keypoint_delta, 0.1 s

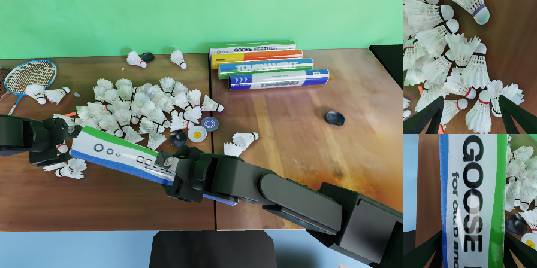R -87 413 146, -76 59 29, 26 -14 96, 63. L -399 454 247, 5 93 36, 22 35 -91, 71. Base. Camera 562, -3 85 52, 100 3 0

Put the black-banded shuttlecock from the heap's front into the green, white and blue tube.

R500500500504498514496503484 L500502499501503493499501502 B500500500
